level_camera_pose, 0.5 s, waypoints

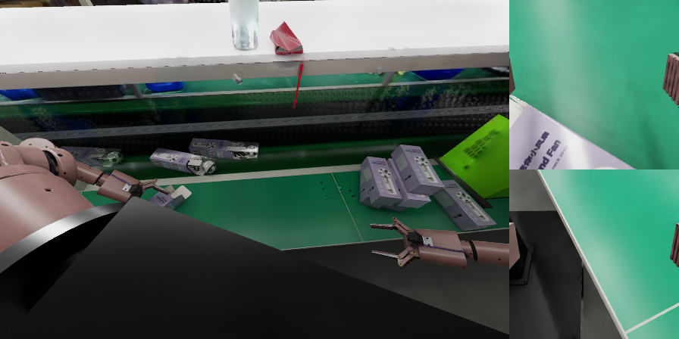R 377 569 149, -77 57 29, 35 0 94, 81. L -344 571 275, 72 69 -9, -13 0 -99, 81. Base. Head 19 53. Camera 681, 0 79 61, 100 1 0
R594642287423557529535500594081 L414643319572569491487500401081 B500500500 E500500

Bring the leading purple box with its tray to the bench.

B524506489
